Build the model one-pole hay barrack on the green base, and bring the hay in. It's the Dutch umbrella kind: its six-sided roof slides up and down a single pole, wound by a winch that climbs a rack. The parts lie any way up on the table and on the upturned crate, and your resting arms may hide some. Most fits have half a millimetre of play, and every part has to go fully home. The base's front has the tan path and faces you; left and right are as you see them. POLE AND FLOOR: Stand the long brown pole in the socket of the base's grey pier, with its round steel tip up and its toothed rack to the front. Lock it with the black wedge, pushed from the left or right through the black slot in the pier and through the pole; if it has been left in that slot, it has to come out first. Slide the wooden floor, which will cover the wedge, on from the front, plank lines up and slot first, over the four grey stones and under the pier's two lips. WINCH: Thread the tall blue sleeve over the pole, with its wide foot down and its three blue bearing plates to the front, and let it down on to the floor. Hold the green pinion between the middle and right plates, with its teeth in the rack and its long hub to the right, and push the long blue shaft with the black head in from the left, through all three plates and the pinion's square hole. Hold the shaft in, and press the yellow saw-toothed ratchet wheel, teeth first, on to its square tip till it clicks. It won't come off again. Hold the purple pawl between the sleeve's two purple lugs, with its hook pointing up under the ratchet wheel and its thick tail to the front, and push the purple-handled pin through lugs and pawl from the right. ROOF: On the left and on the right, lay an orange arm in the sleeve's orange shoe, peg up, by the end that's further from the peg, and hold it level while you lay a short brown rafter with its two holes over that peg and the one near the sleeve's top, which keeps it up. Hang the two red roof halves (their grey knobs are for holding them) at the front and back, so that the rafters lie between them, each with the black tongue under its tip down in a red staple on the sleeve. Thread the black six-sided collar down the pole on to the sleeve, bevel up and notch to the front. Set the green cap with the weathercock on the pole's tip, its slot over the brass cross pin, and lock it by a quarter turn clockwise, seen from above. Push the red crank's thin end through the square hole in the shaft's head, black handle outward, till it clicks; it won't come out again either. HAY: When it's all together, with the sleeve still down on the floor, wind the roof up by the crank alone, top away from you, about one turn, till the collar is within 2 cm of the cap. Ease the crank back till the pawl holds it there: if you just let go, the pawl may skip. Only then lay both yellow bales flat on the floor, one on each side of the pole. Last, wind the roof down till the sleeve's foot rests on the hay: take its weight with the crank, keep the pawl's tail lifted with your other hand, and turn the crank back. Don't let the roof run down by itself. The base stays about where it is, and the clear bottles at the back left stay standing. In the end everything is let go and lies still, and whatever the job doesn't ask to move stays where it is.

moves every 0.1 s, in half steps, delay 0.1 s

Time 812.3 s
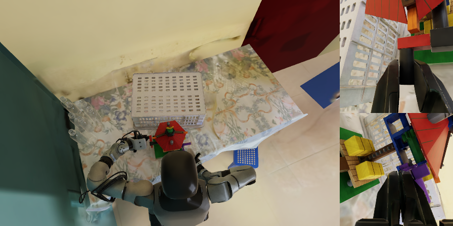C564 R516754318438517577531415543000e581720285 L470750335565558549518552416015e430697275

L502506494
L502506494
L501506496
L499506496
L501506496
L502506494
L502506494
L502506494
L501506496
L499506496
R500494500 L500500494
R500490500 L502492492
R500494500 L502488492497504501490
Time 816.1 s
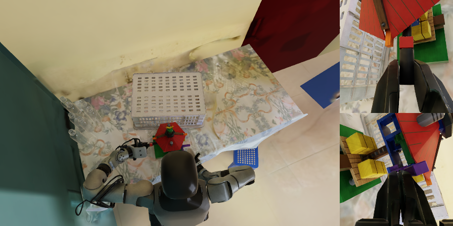C564 R515756319438516577531415543000e581721285 L471748324565560546514550415015e429693268

R499504496
R499504496
R499504496
R501504496
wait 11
R500504500 L500506494
R500508500 L501510490
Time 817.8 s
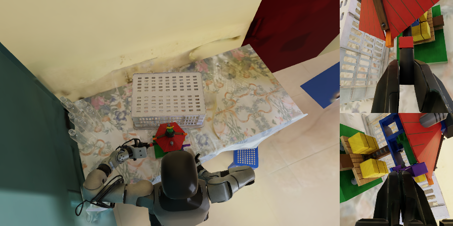C564 R516757318438516577531415543000e581722285 L472748323566559547515550415015e429693267

R500510500 L503516484500498500490
R498510499 L503520482
R498508499 L504526480
R500508500 L503528482499498502490
R500506500 L502524486
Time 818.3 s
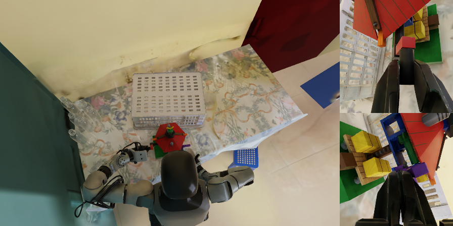C564 R516759318438516577531415543000e580723284 L472752320565559548516551416014e429694267

R500508500 L502526488
R498508499 L502532488
R500506500 L501530490
R500506500 L498532493
R499508502 L497534495
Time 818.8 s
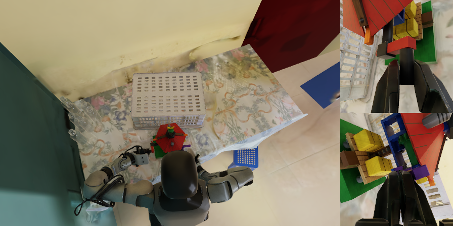C564 R516760318438516577531415543000e579724284 L474757318565558548517551416014e429696269

R499508502 L497532495
R500508500 L494532498
R500508500 L495536503
R498508499 L493532502
R498508499 L494532506
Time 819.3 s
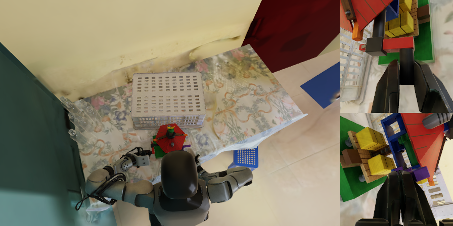C564 R515762318438516577531415543000e579724284 L474763318565559548517551415015e429700273

R500508500 L493532508
R500506500 L493530508
R500506500 L490526512499496504490
R500508500 L491528516
R500508500 L491526516
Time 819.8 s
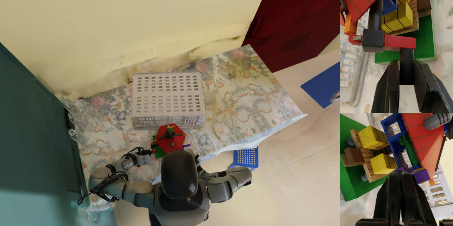C564 R515764318438516577531415543000e578725284 L474769320565559548516551416015e430704276

R500508500 L490522518499494502490
R498506499 L490518520
R498506499 L492516520
R500504500 L491510516
R500504500 L493508515
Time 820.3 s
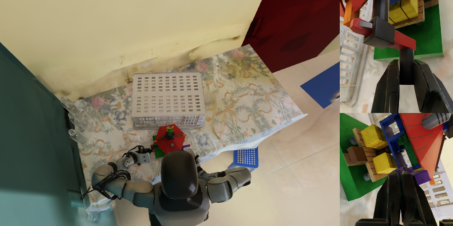C564 R515765318438516577531415543000e578726284 L473772323564559549518551416015e431707279

R500504500 L493508517
R500506500 L493508517
R500506500 L493506517
R500506500 L493506515
R500504500 L493506515
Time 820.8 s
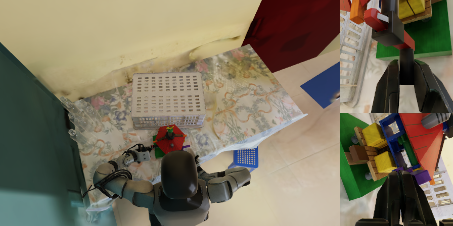C564 R515766318438516577531415543000e577726284 L472774326564559550518551416014e432709280

R500504500 L494504513
R498504499 L496504513
R498504499 L495504511
R500504500 L496502511
R500504500 L496502511
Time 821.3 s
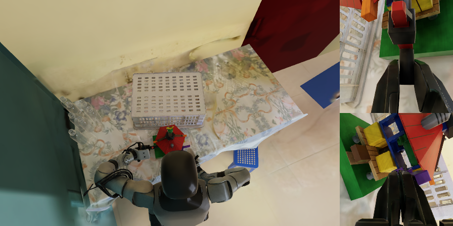C564 R515767318438516577531415543000e577727284 L472774328564559550519551416014e433710281

R500504500 L496502513
L496502511
R500504500 L496500511
L496498513
L498498514
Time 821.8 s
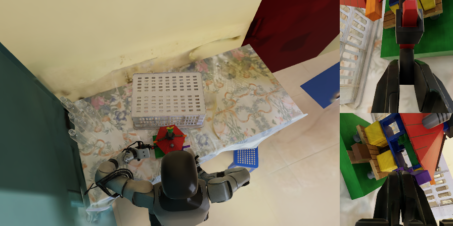C564 R515767318438516577531415543000e577727284 L472774329564559549518550415014e433710282

L498498514
L496496513
L496496511
L496498511
L497498510
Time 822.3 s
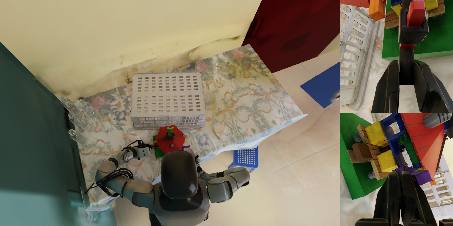C564 R515767318438516577531415543000e577727284 L472774330564559549518550415014e433710282

L497498510
L497498510
L497498510
L497498510
L497498510
L497498510
L497498510
L498498508
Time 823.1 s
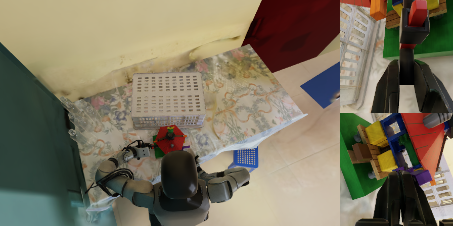C564 R515767318438516577531415543000e577727284 L472773331564559549518550415014e433710282

L496500507
L496500505
L499500504
L499500504
L498500506
L496500505
L499500504
L499500504
L499500504
L498500506
R500510500 L499500504
R498518499 L499498502
R500524500 L499498502500500500532
R502526501 L497500501500500500532
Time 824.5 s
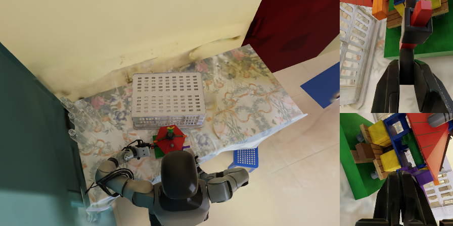C564 R515770318438516577531415543000e576728284 L472773331564559549518550416021e433710282

R505524497 L497500501499500502524
R509522492 L497502501499500502505
R515512484 L496504501
R517502478 L495502503
R518496474
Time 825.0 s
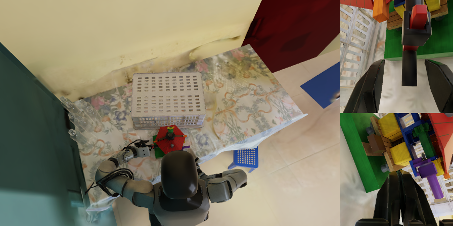C564 R517774316439517577531415543000e575730282 L472773331564559549518550416045e433710282

R518494474
R520492477500498500540 L492496498499500502515
R523490480500498500540 L486492491499498502515
R523488480499498502540 L483486488499498502508
R524490478499498502540 L485486487
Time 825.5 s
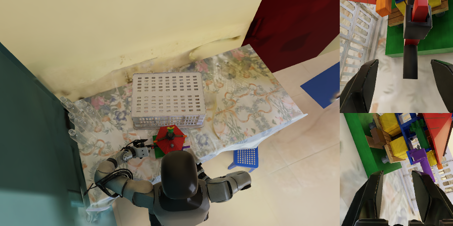C564 R523772312439517577531415543044e579727280 L469772330563559550519550416060e433709281

R515492484499498502532 L493492489
R516492490500498500517 L489492488
R521490494 L484490485
R525488493 L480488483
R523488494 L484488485
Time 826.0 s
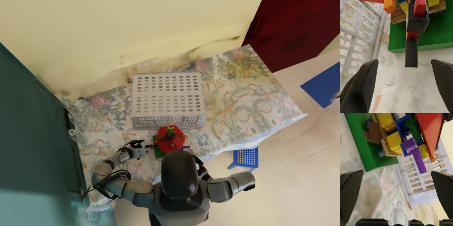C564 R527770310439516577531415543075e581724279 L466768328563559551520551416060e431706278

R519490493 L484490485
R518492495 L486492485
R516492495 L488494486
R514492494 L487496488
R510494495 L491500489
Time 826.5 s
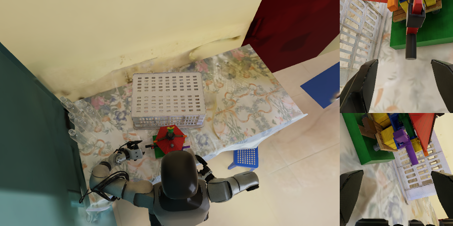C564 R531768310438516577531415543075e584721279 L463766326563559550520551416060e430704276

R509496497 L488500490
R511496497 L486502491
R512496495 L483502493
R511496497 L483502495
R511496497 L483502495
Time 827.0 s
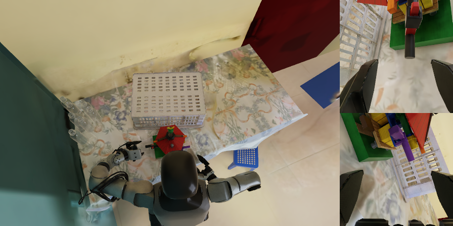C564 R533767310438516577532415543075e585719279 L462764326565558549518551416060e430703275

R511496497 L483502493
R511496497 L483502493
R511496497 L481502494
R511496497 L481502494
R511496497 L481502494
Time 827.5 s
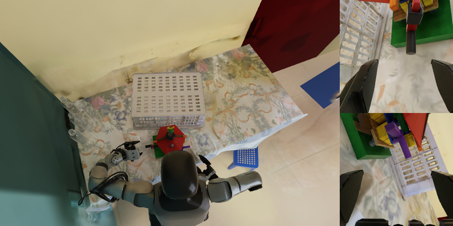C564 R535766309438516577532416543075e586717278 L460763325565558549518551416060e430703275

R511496497 L483502493
R513496498 L483502493
R511496497 L483504493
R507498498 L487506496
R504500499 L489506495
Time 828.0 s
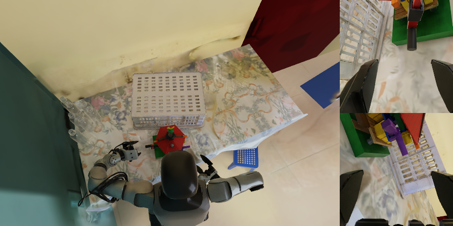C564 R537766309438516577532416543075e586716278 L459762325565558550518551416060e430702274

R504502499 L491506495
R504502499 L493506496
R505502497 L493506496
R503500497 L493508496
R503500499 L493506496
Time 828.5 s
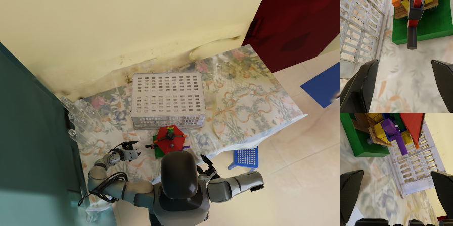C564 R537765309438516577532416543075e586716278 L458762325565558549518551416060e430702274

R503500499 L493506496
R505502497 L493506496
R504502499 L493506496
R504502499 L493506496
R505502497 L493508496
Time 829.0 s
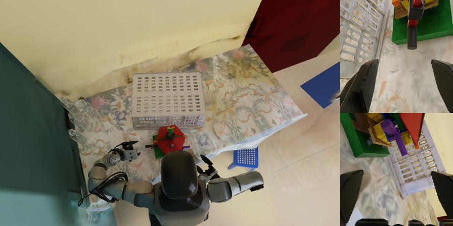C564 R537765309438516577532416543075e586716278 L458762325565558549518551416060e430702274

R505502497 L493508496
R504502499 L493506496
R504502499 L493506496
R504502499 L493506496
R505502497 L493506496
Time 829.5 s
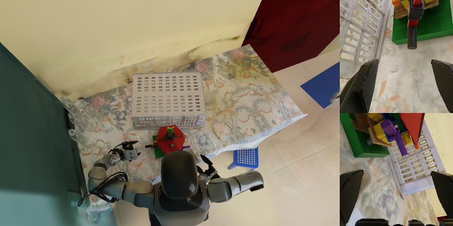C564 R537765309438516577532416543075e586716278 L458762325565558549518551416060e430702274

R504502499 L493508496
R504502499 L493506496
R504502499 L493506496
R505502497 L493506496
R504502499 L493506496
L493506496
done
